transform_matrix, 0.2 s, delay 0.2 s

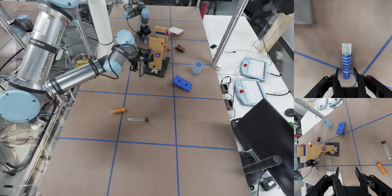R 315 -418 343, 10 44 -89, -19 -87 -46, 58. L 285 377 21, -11 23 -97, -90 -43 0, 53. Camera 414 -1141 1008, -3 58 -82, 100 6 0
right matrix: 0.975 -0.194 0.104 0.315 -0.220 -0.869 0.443 -0.418 0.004 -0.455 -0.890 0.343; gripper: 0.058
left matrix: 0.417 -0.902 -0.110 0.285 -0.874 -0.431 0.226 0.377 -0.251 0.002 -0.968 0.021; gripper: 0.053

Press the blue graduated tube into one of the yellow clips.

right matrix: 0.975 -0.194 0.104 0.315 -0.220 -0.869 0.444 -0.418 0.004 -0.456 -0.890 0.344
left matrix: 0.415 -0.903 -0.111 0.283 -0.874 -0.429 0.227 0.378 -0.253 0.003 -0.967 0.020; gripper: 0.049
